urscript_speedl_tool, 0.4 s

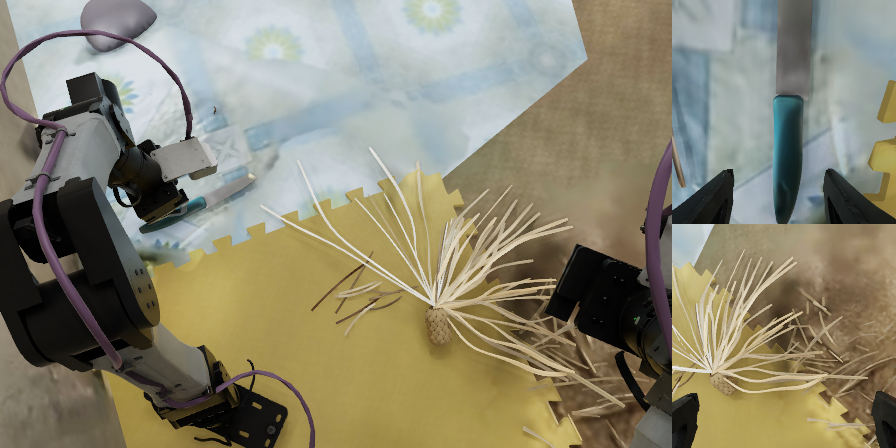R 275 502 104, 20 89 42, 91 -1 -41, 90. L -255 750 311, 14 99 10, 50 1 -86, 49. Camera 805, 0 94 33, 100 0 0

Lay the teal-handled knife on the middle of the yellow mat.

speedl(in_tool([0.000, 0.000, 0.000, 0.00, 0.00, 0.00]), a=5) # right
rq_move(0) # right
speedl(in_tool([0.000, 0.000, 0.000, 0.00, 0.00, -0.01]), a=5) # left
rq_move(118) # left
